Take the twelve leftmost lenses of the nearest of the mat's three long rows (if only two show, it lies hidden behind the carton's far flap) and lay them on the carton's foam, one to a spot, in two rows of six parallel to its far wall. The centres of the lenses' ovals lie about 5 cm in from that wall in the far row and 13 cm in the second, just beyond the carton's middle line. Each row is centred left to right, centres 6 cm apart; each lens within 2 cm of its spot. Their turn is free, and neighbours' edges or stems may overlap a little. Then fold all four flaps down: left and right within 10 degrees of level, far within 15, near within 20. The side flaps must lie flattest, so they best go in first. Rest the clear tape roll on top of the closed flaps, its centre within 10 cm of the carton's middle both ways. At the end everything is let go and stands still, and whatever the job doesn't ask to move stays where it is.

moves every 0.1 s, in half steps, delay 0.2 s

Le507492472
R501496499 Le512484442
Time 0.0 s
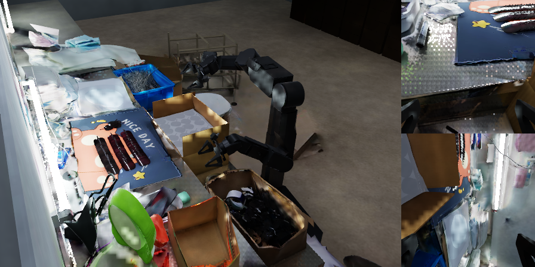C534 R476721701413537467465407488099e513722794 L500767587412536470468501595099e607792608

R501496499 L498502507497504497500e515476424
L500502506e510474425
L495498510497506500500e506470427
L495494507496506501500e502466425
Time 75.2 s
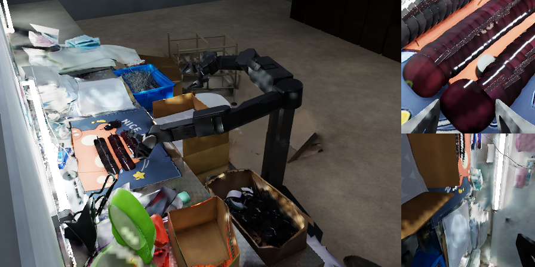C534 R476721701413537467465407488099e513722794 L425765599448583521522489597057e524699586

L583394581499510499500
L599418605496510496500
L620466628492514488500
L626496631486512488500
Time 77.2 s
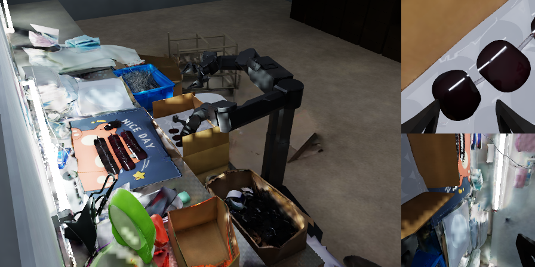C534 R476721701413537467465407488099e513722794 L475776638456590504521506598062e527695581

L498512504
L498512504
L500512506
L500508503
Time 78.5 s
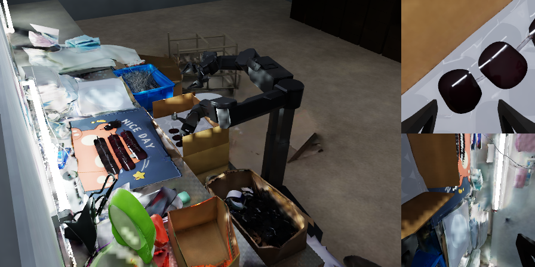C534 R476721701413537467465407488099e513722794 L474765638459591502522508597062e529687581

L407406425517494506508
L371444401522490509508
L356476382524486508509
L358496378522486507506
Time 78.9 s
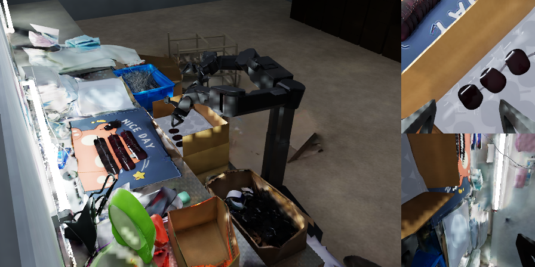C534 R476721701413537467465407488099e513722794 L460745633457589515529498596069e534677578

L368532385518486508506
L374558401514488506500
L409592439508492500500
L433602453503488503500
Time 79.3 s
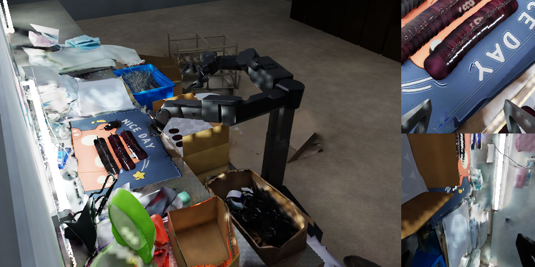C534 R476721701413537467465407488099e513722794 L435751614454585527528486595076e530688580

L458582463501492501500
L469564466500492500500
L477538475499494501500
L488528484
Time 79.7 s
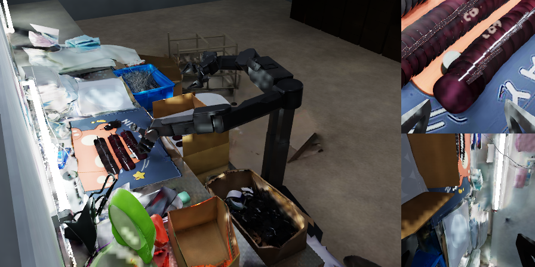C534 R476721701413537467465407488099e513722794 L426769609454584527526484595076e522702590

L495514488
L499504493
hold
hold
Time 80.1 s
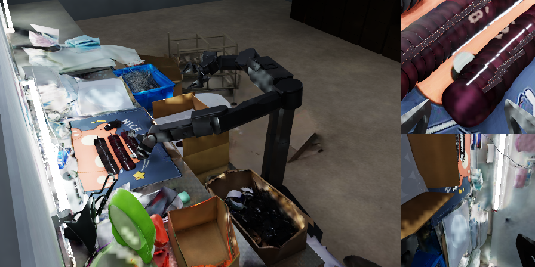C534 R476721701413537467465407488099e513722794 L424773607453584526524484596076e520706595

hold
L499506501
L499516501
L499524501
L501528501
L501516499500498500496
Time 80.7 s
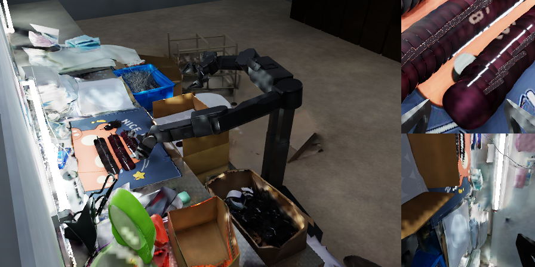C534 R476721701413537467465407488099e513722794 L424775608452584526525484596076e519707595

L500506497
L503506500500500500494
L503508500500500500494
L504508499501500499494
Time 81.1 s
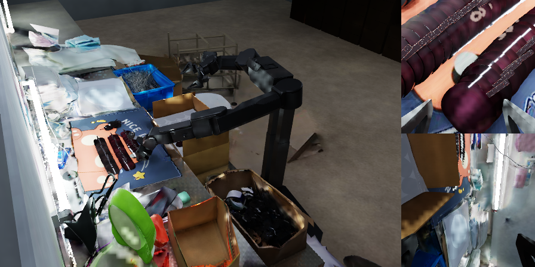C534 R476721701413537467465407488099e513722794 L424776607452584525524485596071e519709596

L504508499501500499494
L503506500501500499494
L504506499501500499494
L501506499500500500494
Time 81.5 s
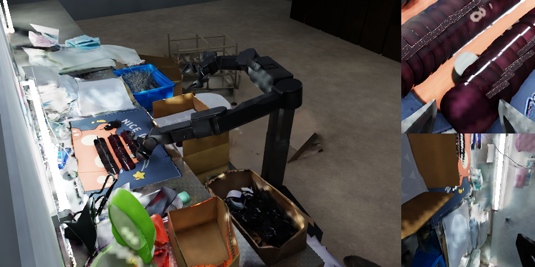C534 R476721701413537467465407488099e513722794 L424777608452584526524484596061e519709596

L501504499500500500494
L503504497500500497494
L501504499500500500494
L500504497500498500495
